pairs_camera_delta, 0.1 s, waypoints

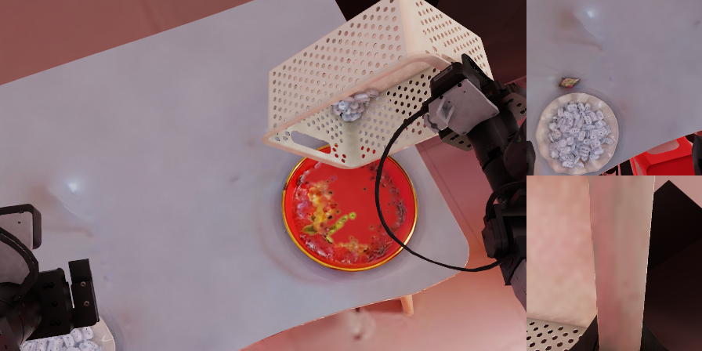R 251 -135 769, -20 -84 50, 63 -50 -59, 15. L -248 123 680, -5 -10 99, 99 -15 4, 98. Camera 1000, 0 -36 -93

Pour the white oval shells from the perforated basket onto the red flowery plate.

R: position x=+4 y=+39 z=+5 rotation rx=+5.2 ry=-0.6 rz=+0.4 grip=-15 | L: position x=+0 y=+0 z=+0
